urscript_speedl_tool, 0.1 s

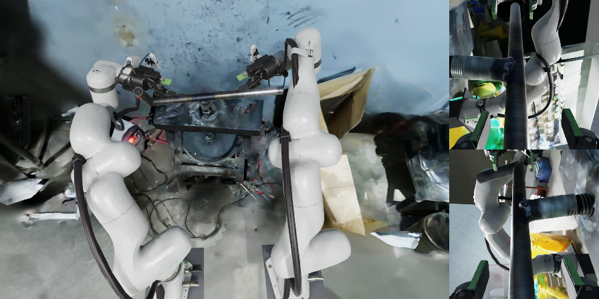R 66 794 728, -87 15 -47, 7 98 18, 82. L -191 796 704, 94 -3 -35, -8 -99 -13, 81. Camera 1668, 1 88 48, 100 -1 0

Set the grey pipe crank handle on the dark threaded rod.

speedl(in_tool([0.000, 0.000, 0.000, 0.04, 0.02, -0.02]), a=5) # right
rq_move(25) # right
speedl(in_tool([0.000, 0.000, 0.000, 0.05, 0.05, 0.03]), a=5) # left
rq_move(26) # left
